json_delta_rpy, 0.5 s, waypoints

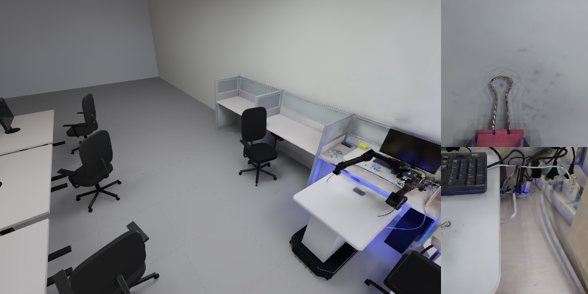R 239 -312 191, 94 -4 -34, -4 -100 0, 70. L 427 -176 71, 32 -59 -74, -88 -48 0, 25. Camera -2172 -513 1573, 46 71 -54, 84 -55 0

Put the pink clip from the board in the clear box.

{"right": {"position": {"x": 0.0, "y": -0.3, "z": 0.0}, "rotation": {"roll": 0.0, "pitch": -0.1, "yaw": -0.1}}, "left": {"position": {"x": -42.3, "y": 155.5, "z": 78.3}, "rotation": {"roll": 14.3, "pitch": 5.9, "yaw": 9.8}, "grip": 0.16}}
